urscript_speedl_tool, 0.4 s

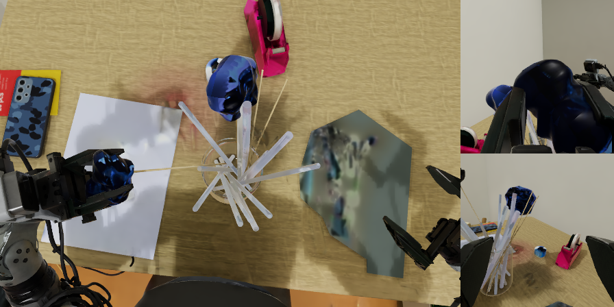R 252 432 33, -73 -10 67, 68 -7 73, 82. L -108 384 57, 88 -42 23, 27 4 -96, 36. Camera 701, 4 98 20, 100 -4 0

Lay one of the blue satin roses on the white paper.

speedl(in_tool([0.000, 0.000, 0.000, 0.00, 0.00, 0.00]), a=5) # right
rq_move(0) # right
speedl(in_tool([0.053, 0.024, -0.017, -0.08, 0.08, 0.16]), a=5) # left
rq_move(255) # left
